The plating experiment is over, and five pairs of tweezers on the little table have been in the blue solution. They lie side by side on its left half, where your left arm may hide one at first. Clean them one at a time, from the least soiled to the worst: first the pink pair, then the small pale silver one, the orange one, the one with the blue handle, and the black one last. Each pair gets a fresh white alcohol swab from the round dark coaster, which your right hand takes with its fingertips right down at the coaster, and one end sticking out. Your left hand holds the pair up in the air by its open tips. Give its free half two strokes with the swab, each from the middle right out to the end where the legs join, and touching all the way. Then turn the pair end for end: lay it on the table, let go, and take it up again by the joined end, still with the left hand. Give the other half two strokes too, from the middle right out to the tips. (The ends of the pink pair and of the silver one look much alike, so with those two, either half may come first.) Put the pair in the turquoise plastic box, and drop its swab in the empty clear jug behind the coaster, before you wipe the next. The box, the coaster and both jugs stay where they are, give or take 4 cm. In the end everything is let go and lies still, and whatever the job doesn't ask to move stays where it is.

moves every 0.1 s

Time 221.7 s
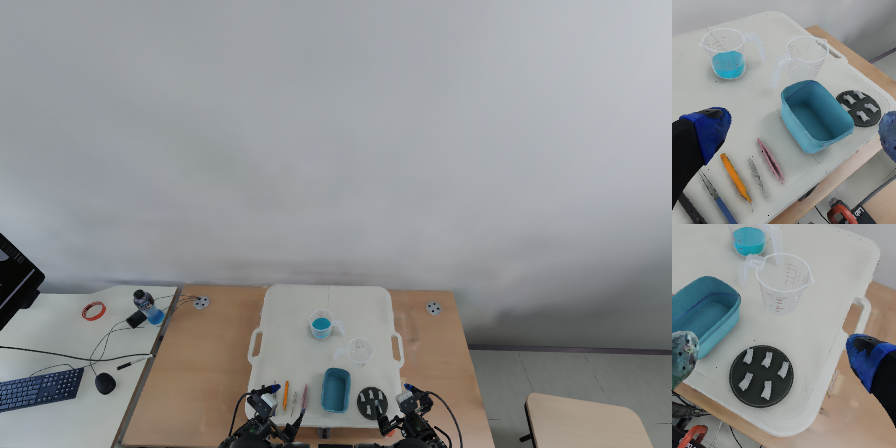C546 R545759329463542583590493544094e566720235 L477752324563530572577491437093e433716237

R500506500497501499460 L501507501496498502460
R499511499495502498460 L502514501492496503460
R499516500493503498460 L504519503490494504460
R499521500490503498465 L504523505488493505468
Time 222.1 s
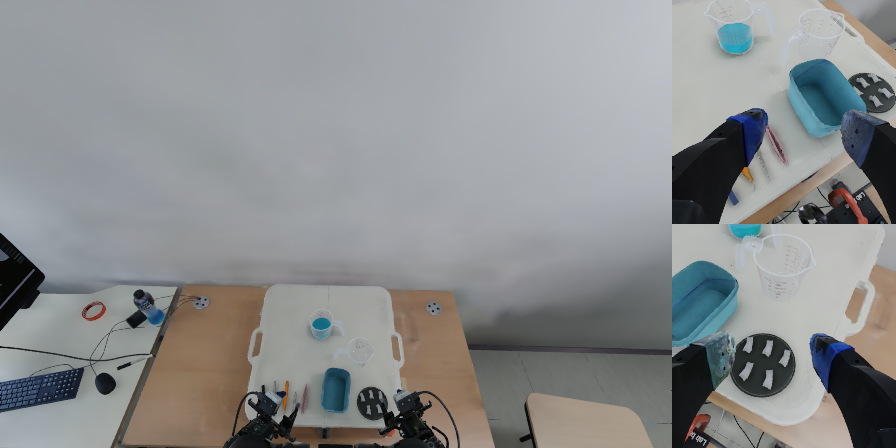C546 R546765329466549580591494542040e565721236 L476759325555543572582490444041e435719238

R499523501490504498477 L505525505486492506480
R498522501490504498492 L506524505486492506493
R497522500490504498500 L507524505487493505500
R498521501491504498500 L507524505487493505500
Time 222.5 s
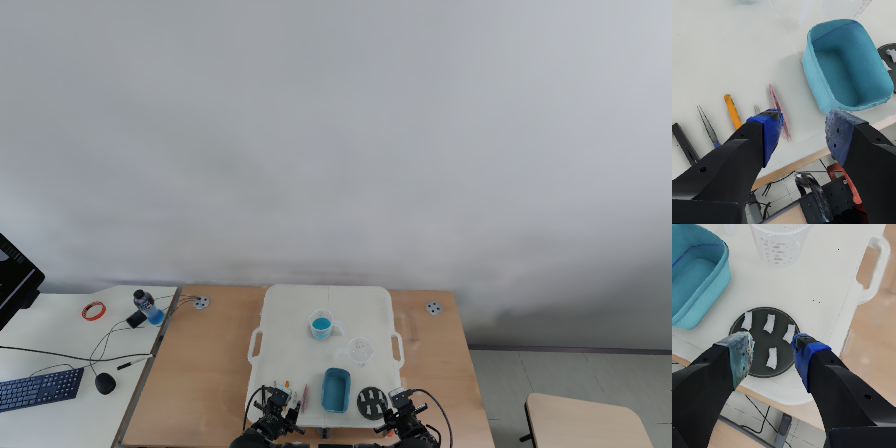C546 R545774329472562574593497537025e564725239 L477769327541562567589489456028e440725241

R498522501490504497500 L506526505487492506500
R498522501490504497500 L506526505487492506500
R497522501490504498500 L506527505486492506500
R498523500490504498500 L507526505486493506500
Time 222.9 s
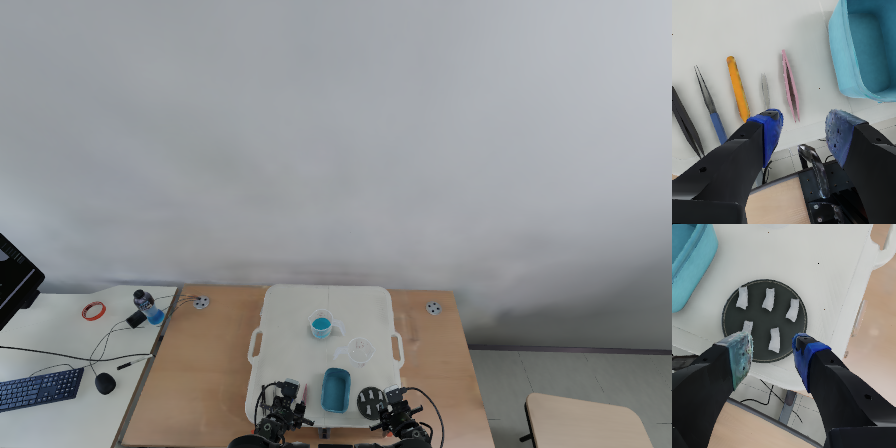C546 R545782328478572566594499533025e561729242 L478779328527576559594492468028e446732247

R498524501490503498500 L508527505486493506500
R498525501490503497500 L507529505486493506500
R498524501491504497500 L507530504486493506500
R498520501491504498500 L506527503487493506500
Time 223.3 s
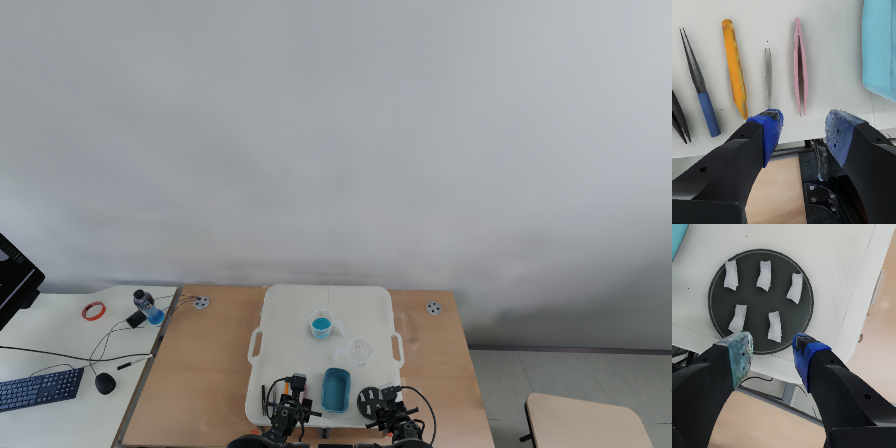C546 R545793328485582555596500527025e558733248 L479792330510590543598497482028e455738257

R498513501494502499500 L505518502491496503500e504505520
R499510502 L504515501496499501500e497502514
R499511500 L501516500497500502500
R499511499 L502516498497500501500
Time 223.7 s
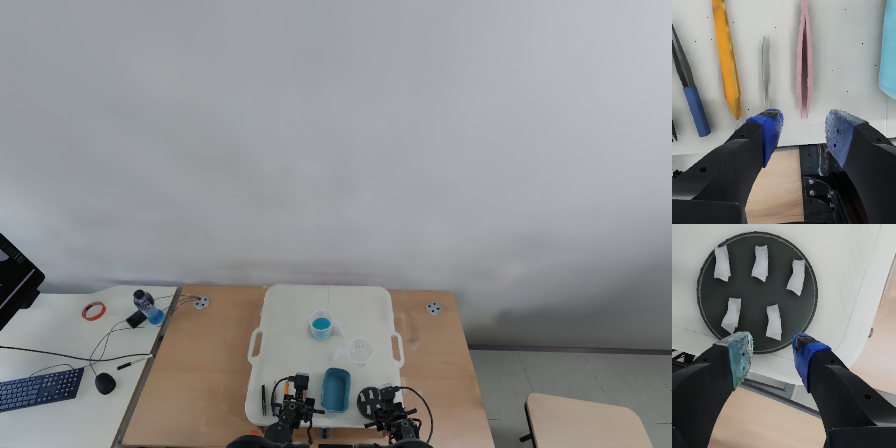C546 R545798328486584552597500526025e557734251 L479798330505593537599500486028e456739262

R498508500 L503511500
R499507500 L503510500498500500500
R499506501 L504509499e496501508
R499506501 L504508500e495500508
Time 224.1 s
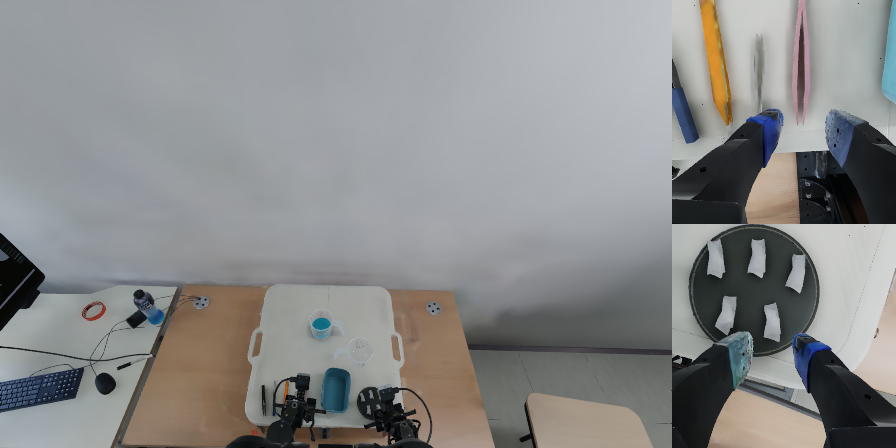C546 R545801328486584552597500526025e557735252 L480801330505593536599499487028e456740264

R498505500 L501509499499501501500
R498505500 L501508499
R498503500 L502505499
L502502500
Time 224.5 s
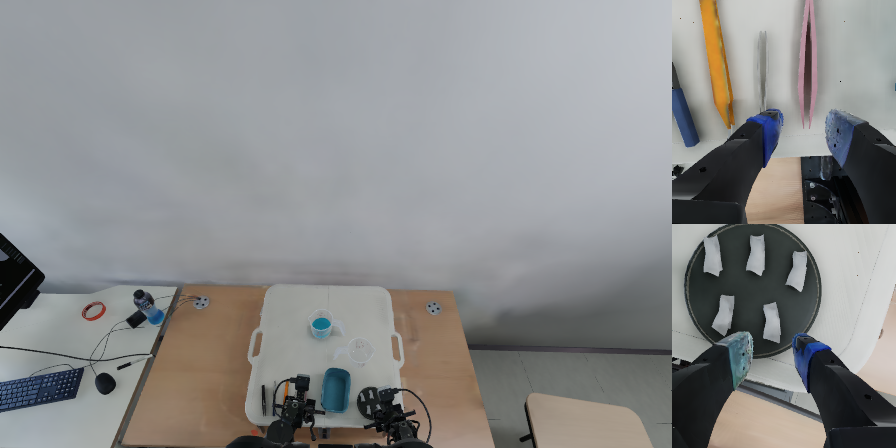C546 R545803328486584552597500526025e556735252 L479803330504594535599501487028e456740265

L503501500
L503501499
L503501499
L503501499
L502501499
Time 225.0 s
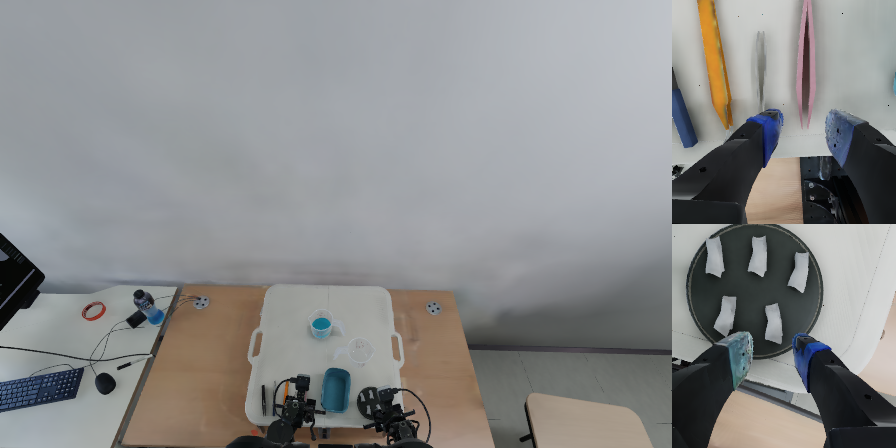C546 R545802328486584552597500526025e556735252 L480803330504594535599501487028e456740266

hold
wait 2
R500504500 L501505500499499500500
R499508499 L501509501
R499509499 L501510501
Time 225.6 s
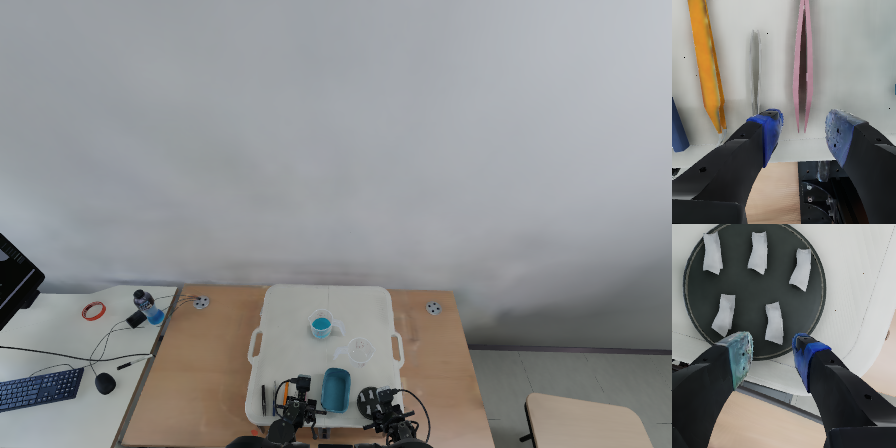C546 R544804328486585552597500526025e556736253 L480806331504594534599500488028e457740266

R499507499 L499509501
R500505500 L500507501
R500506500 L499506501e495500506
R500507500 L500506501e494500506
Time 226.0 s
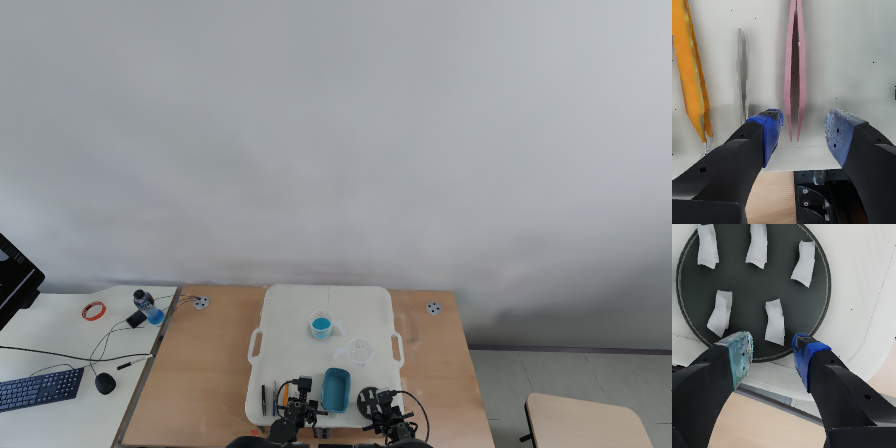C546 R544807328486584552597500526025e555736254 L482809331505594534599499488028e457740268

R500506500 L497506501
R500504500 L497504500
R500503498 L497503498
R501503497 L497502497
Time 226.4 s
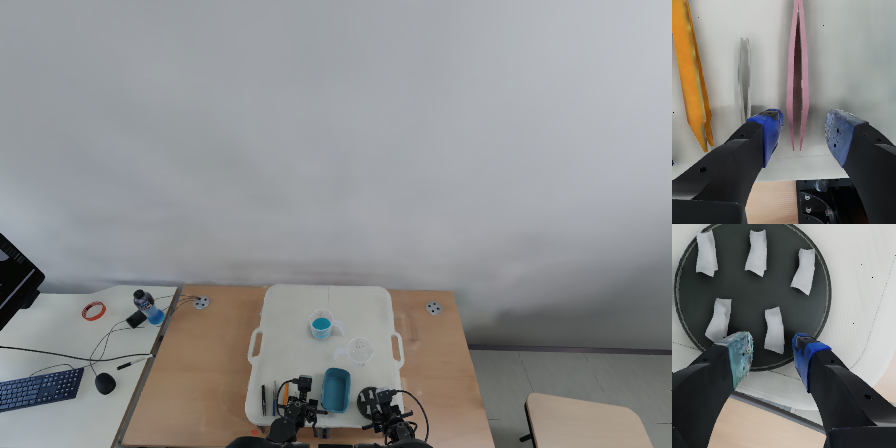C546 R544807329486583553597500526025e555736255 L482809332505593536599499487028e456740269

R501503496 L498502497
R501503496 L498502497
R501503497 L498502497
R501502497 L498502498
R501502497 L498502498
R500501498 L498502498
R500501498 L498502498
R500501498 L498501498
R500501498 L498501498
R500501498 L498501498
L498501498
L498502498
L498501498
L498501498
L498502498
R500501499499500500475 L498501498499500500472
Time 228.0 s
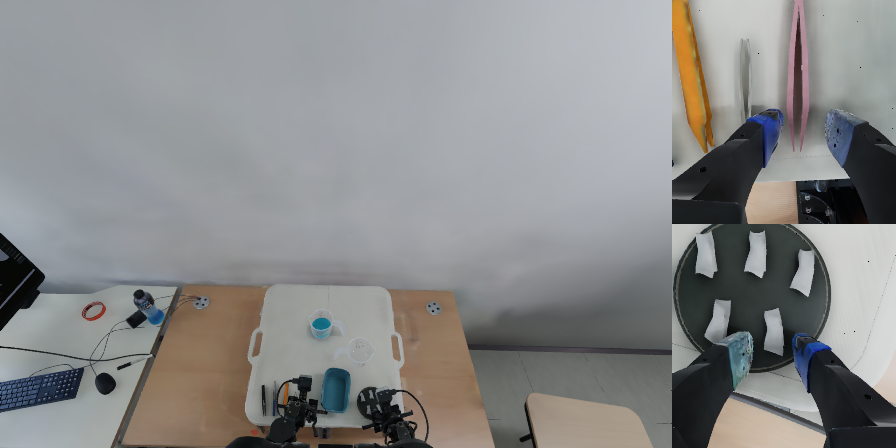C546 R544807329486584553596500526019e555737255 L482809332505593536599499487021e456740269

R500500499499500500475 L498500498499500500472
R501501499499500499488 L497500498499500501487
R501501500500500499489 L498500498500500501490
R498491499501498501489 L499491498499500499490
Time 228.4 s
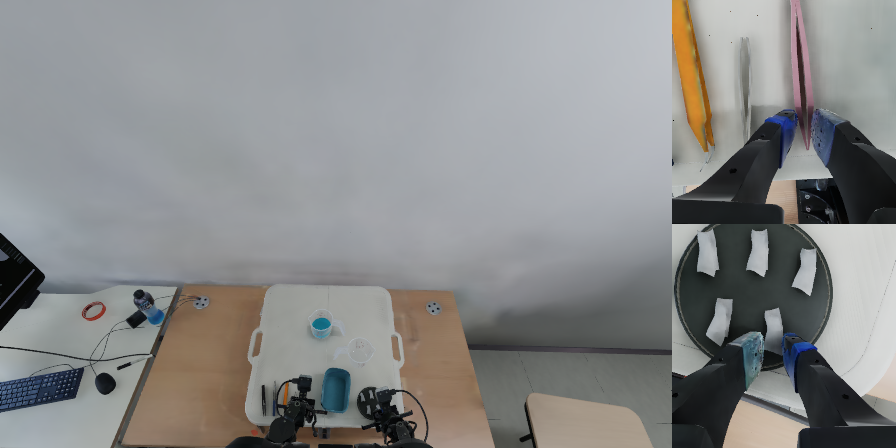C546 R544807328486584552596500527011e555736254 L481809331505594534599499487010e455740269

R495481499502497502490 L501481497499501497490
R487472502507492505490 L505472498499505490490
R480466508513488508490 L509467498498507485490
R477467505514486508490 L506465497498507485490
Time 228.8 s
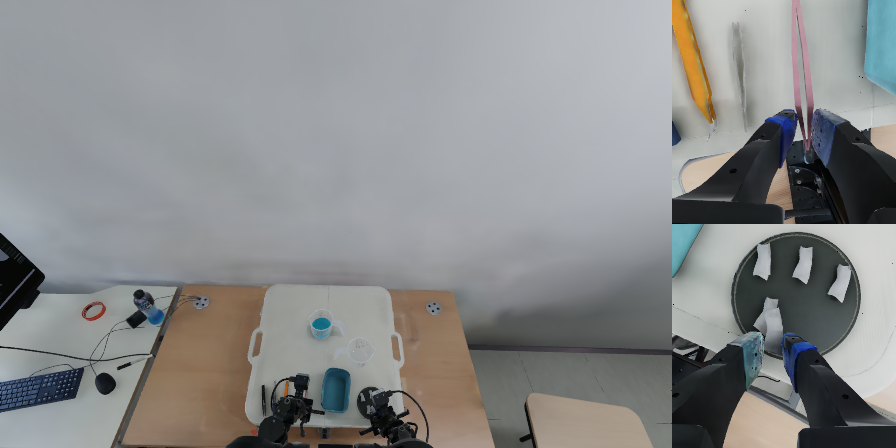C546 R537799326473580554592505539011e558734250 L483799328520594527597485481010e450739267

R475468503513486508490 L509463497498508484490
R473469503513486509490 L508465496498508484490
R474470504513486509490 L506467497498507484490
R475471503513486509490 L506469495498507485490
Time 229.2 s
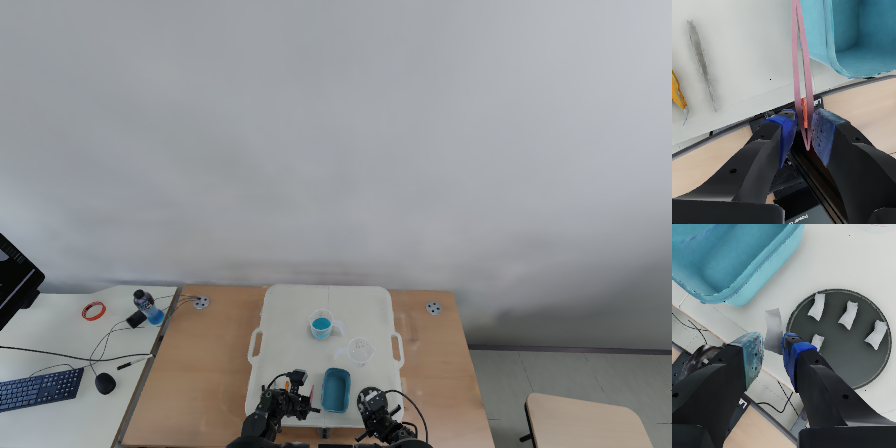C546 R527790325454568557582508557011e561731247 L487787325544588516588461472010e444737266

R475471503513486509490 L506470496498507485490
R474471502512486509490 L507469496498507485490
R474470502513485509490 L506469497498507485490e481492508
R473469502513485509490e517496512 L506468498498508485490e478490511
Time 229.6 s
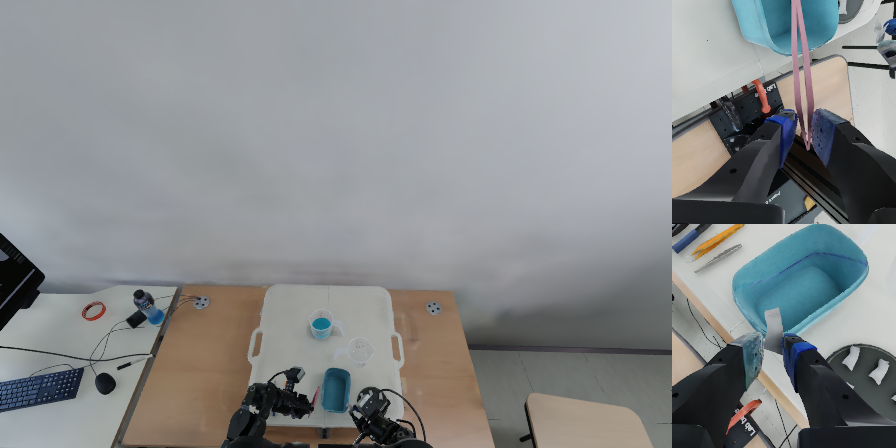C546 R516781323435554554568508573011e564730248 L489775321564577505574440468010e439735267

R473469502513486509490e518496515 L504470497498508486490
R473466504514486509490 L505481499500505491490
R473467504513486509490 L501493504502501498490
R483476504509491507490 L500497504e491495504
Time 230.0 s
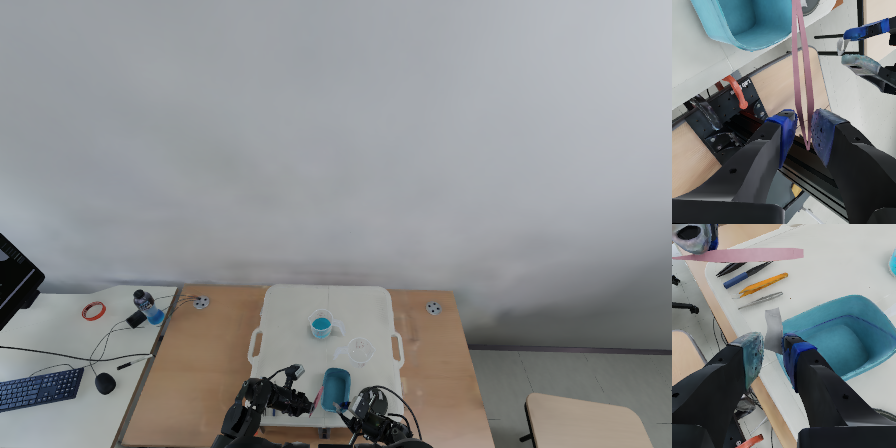C546 R506772322422540547553503585011e569729252 L491769319572570499565433465010e436733269

R486478505506496504490e509498511 L501497503e490494504
R485478503504498503490e509498509 L501497502
R483476503505498503490 L503496502
R487480504505498503490 L502497502
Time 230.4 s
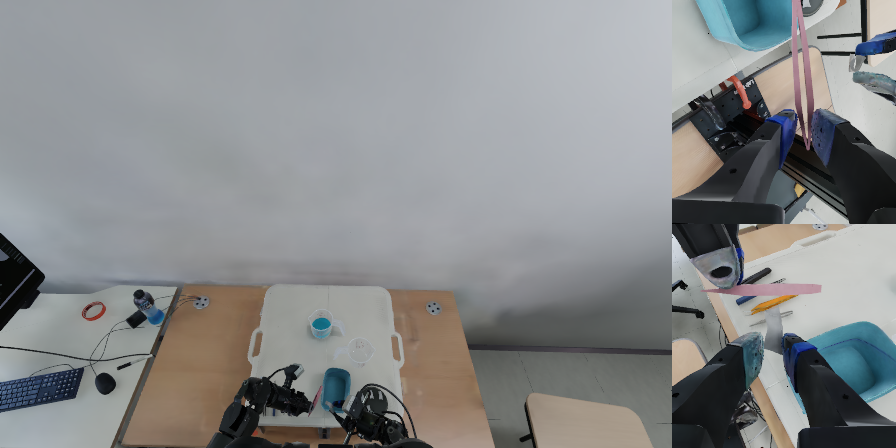C546 R501767321419538545550502587011e570729254 L490769320571570499565433465010e434732270

R489481504504499503490 L501498502
R490483505504499503490
R492485505504499504490e504499507
R494491506503500503490e504500509
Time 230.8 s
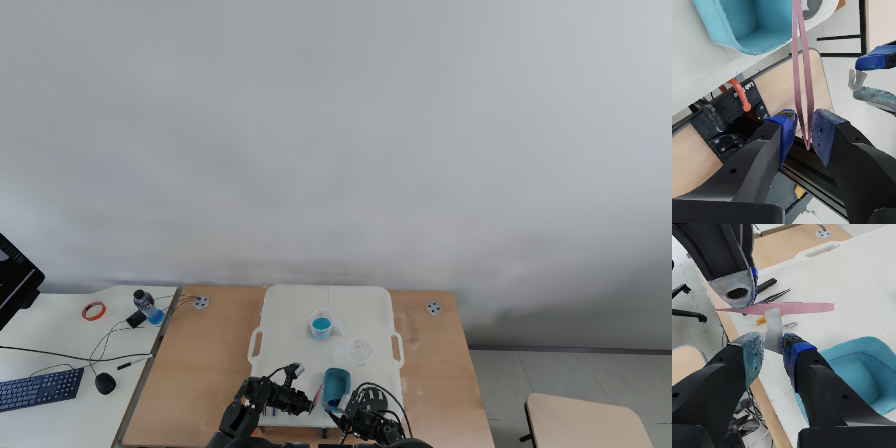C546 R497765321418537545549502587011e570730255 L491769320571570499565433464010e434732270

R496495507503500502490 Le494496501
R495496508503500502490 Le494496502
R495497508503500502490
R495495508503500502490
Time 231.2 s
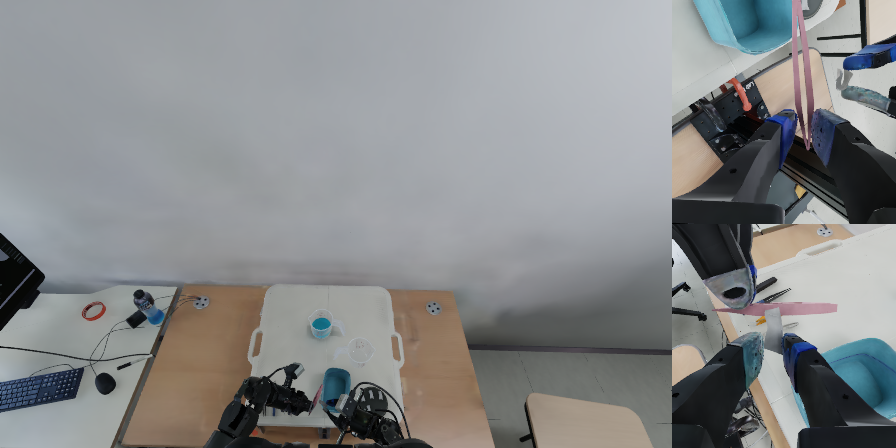C546 R496766321418537544548502588011e569730257 L490769320571570499565433464010e433731271

R498494507503501502490
R499492506503501502490
R499492505503500502490
R498491505503500503490
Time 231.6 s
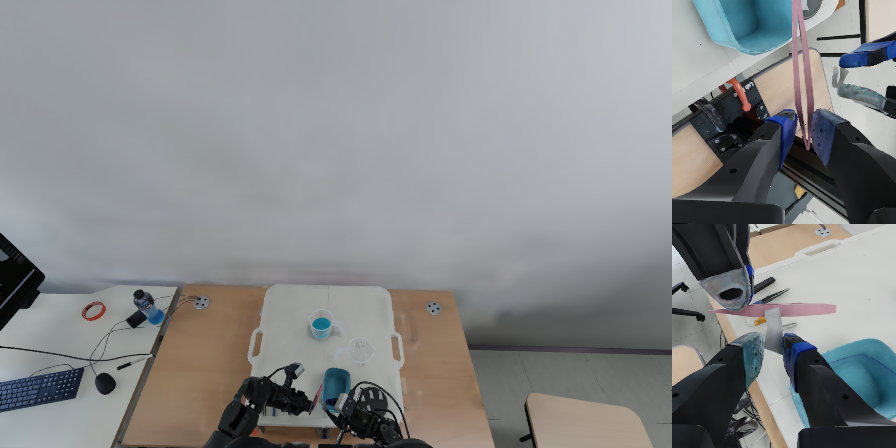C546 R496766322419537545549501587011e569731257 L491769320571570499565433464010e433731271

R498492505503500503490
R499494504
R500497502
R500498501
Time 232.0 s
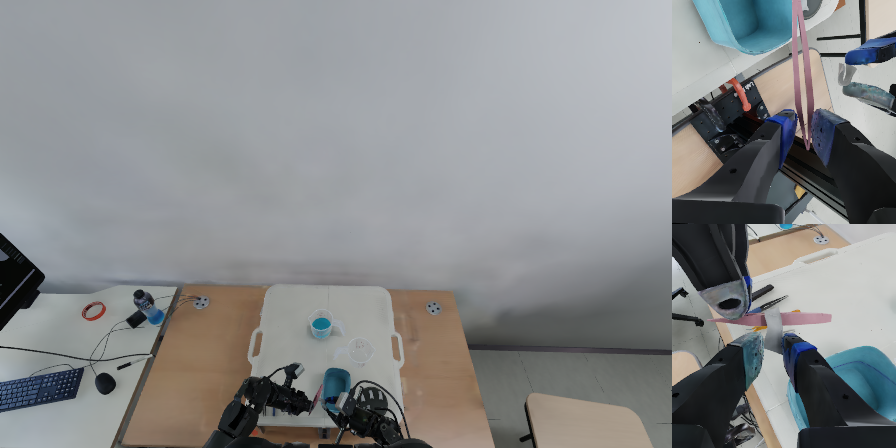C546 R496765323418534546549501587011e569731257 L491769320571570499565433464010e433731271

hold
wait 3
R498503500
R496505499
R495506498
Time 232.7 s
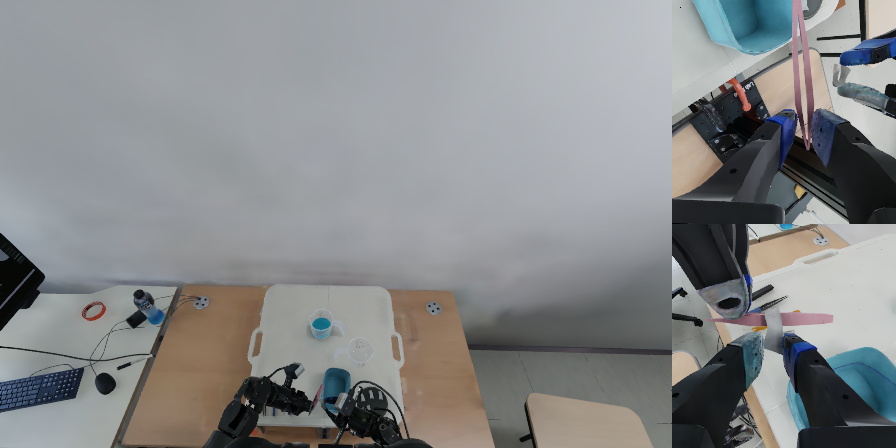C546 R495766323418534546548500587011e569731258 L491769320571570499565433464010e433731271

R495505499
R496505501
R496506502
R497505502
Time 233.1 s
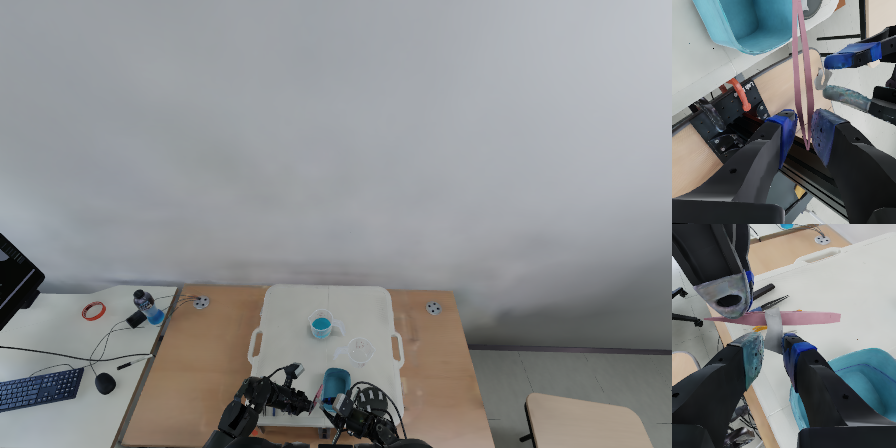C546 R494768323418534546548500587011e567732258 L491769320571570499565433464010e433731271

R498503501
hold
hold
hold
R501502506
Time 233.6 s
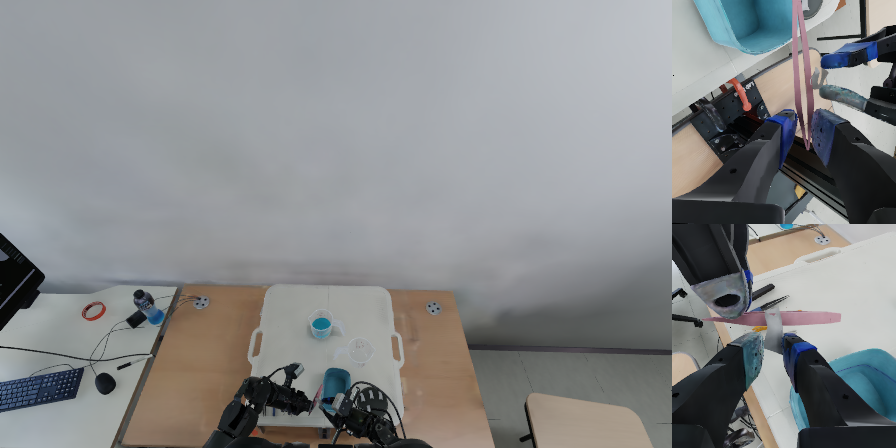C546 R493768324418534546549500587011e567733259 L490769320571570500565433464010e432731271

R503503513
R505502517
R506502517
R507502517
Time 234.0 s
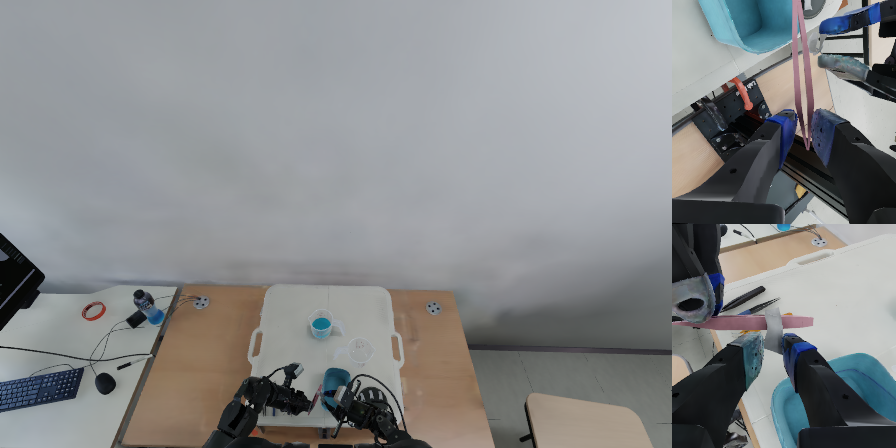C546 R495769329417533545548500588011e566734263 L490769320571571500566434465010e432731271

R507502517
R507502517e505499517
R506501517e506498518
R508502516
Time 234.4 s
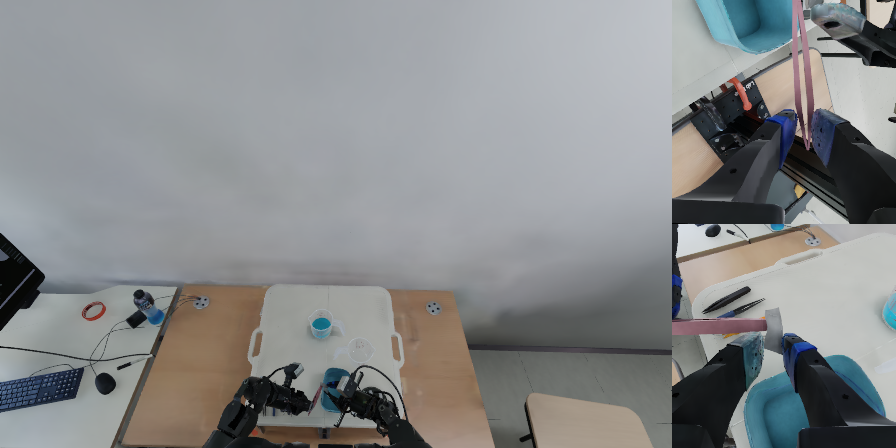C546 R497769336418533546549500587011e567734268 L490769320571570499566433465010e432731271

R509502516
R511497508
R514491501
R506491484e517489492
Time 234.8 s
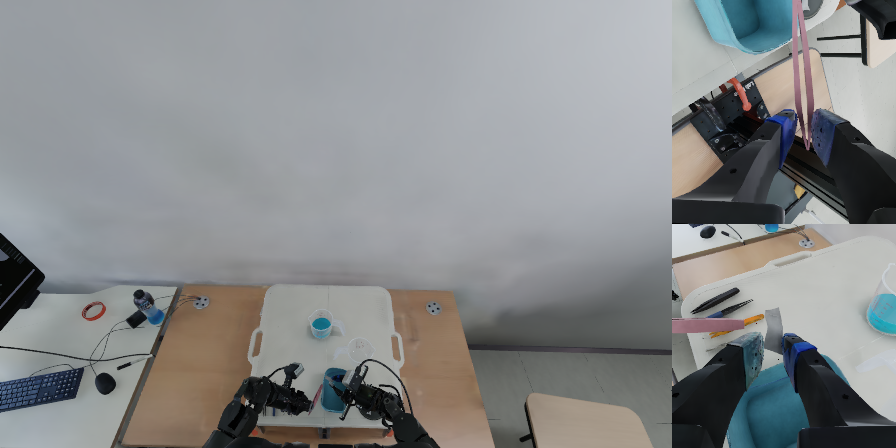C546 R501767339418533547550499587011e569732270 L490769320571570499565433464010e432731271

R495495469e515490484
R491499469
R490499470
R489499468
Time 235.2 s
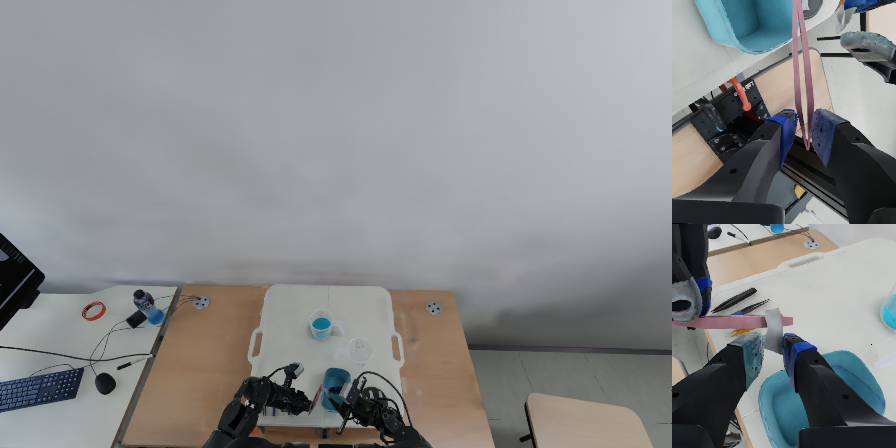C546 R497766328418532547549499587011e572730265 L490769320571570499565433464010e432731271

R491500475
R493503486
R494505493
R492506498
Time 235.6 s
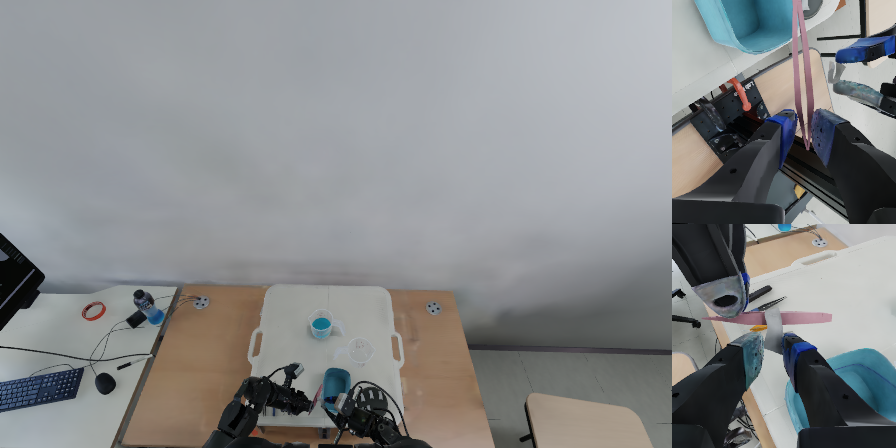C546 R494767323418533546549499587011e572730262 L490769320571570499565433464010e432731271

R491508502
R498506508
R503502514
R506501517
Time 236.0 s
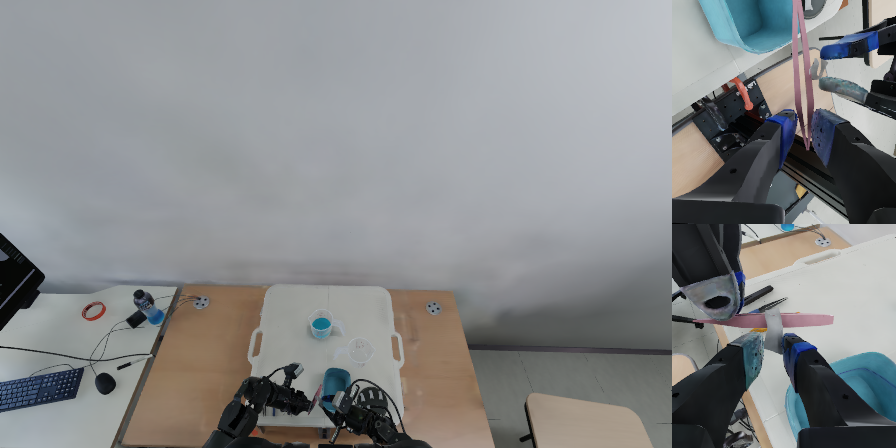C546 R493769326417533545548501588011e570732264 L490769320571571500566434465010e432731271

R506502518
R507503518
R507503517
R507503517
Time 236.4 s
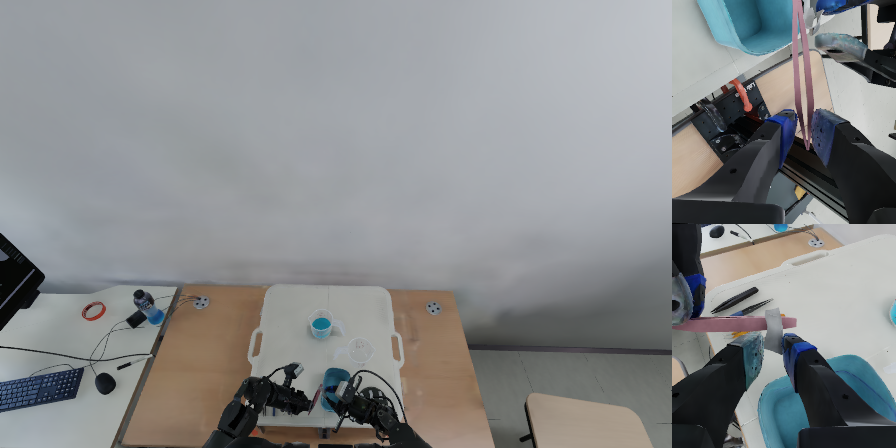C546 R496769332417533545548500588011e569732268 L490769321571570500566434465010e432731271

R507503517
R508502517
R509502517
R511496508
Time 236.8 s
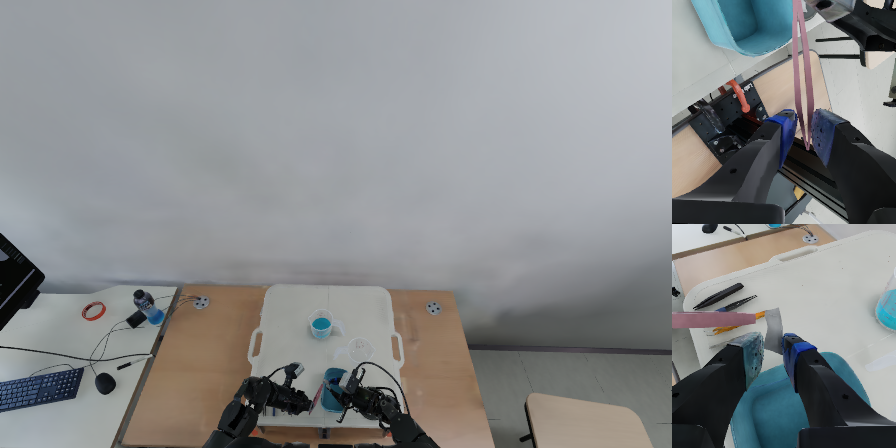C546 R499770338418534546549500587011e569732272 L491769320572570500565433464010e432731271

R513490500 L499502500
R515489495e518487498 L497509502501498505490
R516493492e519486497 L496515504503496508490
R520496488 L495520506504494512490
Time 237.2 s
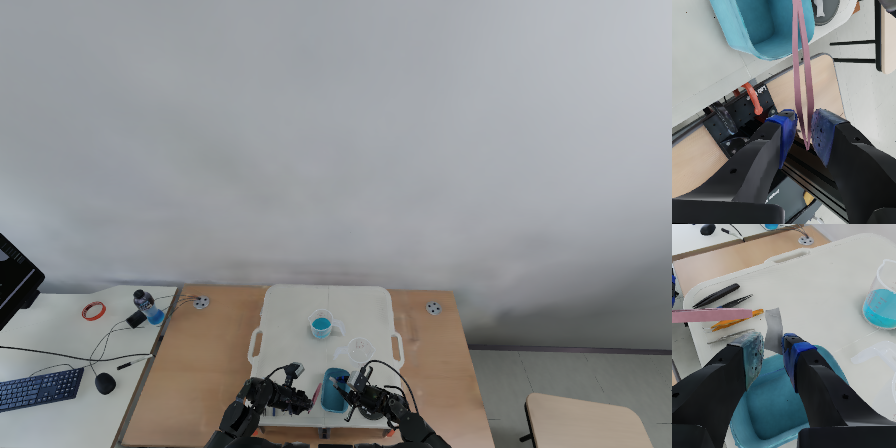C546 R505766337418533546549500587011e575728271 L489772322565575505572440464010e433731271

R525496487 L493525506504493515490
R529502485 L494527506504493516490
R529503486 L494527506504493516490
R517503490 L495527506504493515490
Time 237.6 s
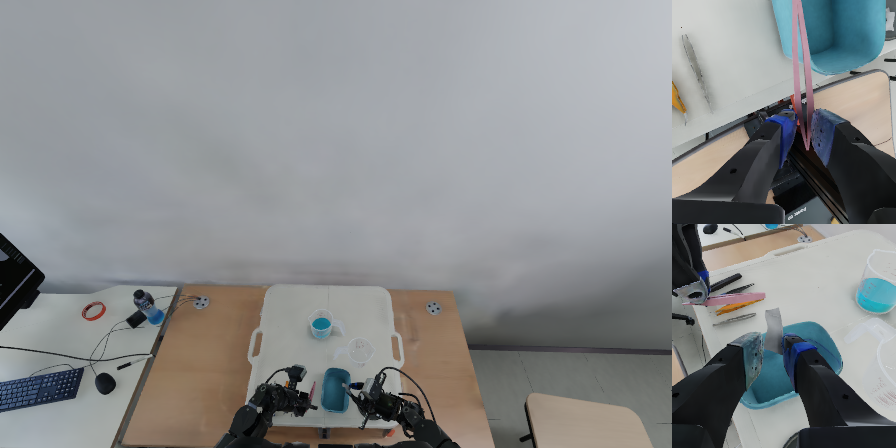C546 R514765333418532546549499587011e581723267 L487781326548586516585459467010e435733270

R507502495 L493527506505493516490
R501501498e505495504 L493527506505493516490
Re505495505 L493527507504493516490
L493528508504492516490
